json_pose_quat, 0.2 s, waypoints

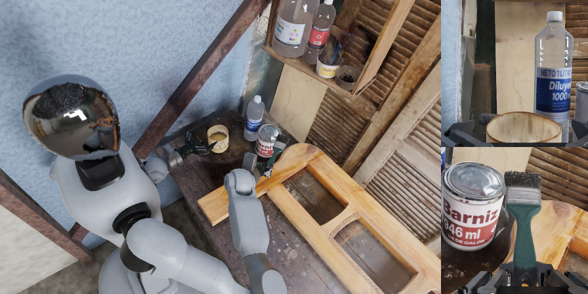R 560 -47 155, 74 27 -62, 49 -84 21, 23. L 433 231 140, 98 19 -7, 19 -98 0, 101. Camera 45 -531 1258, 29 50 -82, 86 -52 -1
{"right": {"position": [0.560, -0.047, 0.155], "rotation": [0.019, -0.855, -0.278, -0.437], "gripper": 0.023}, "left": {"position": [0.433, 0.231, 0.140], "rotation": [0.066, -0.727, -0.069, -0.680], "gripper": 0.101}}

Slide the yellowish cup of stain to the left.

{"right": {"position": [0.560, -0.046, 0.140], "rotation": [0.020, -0.881, -0.199, -0.428], "gripper": 0.000}, "left": {"gripper": 0.102}}
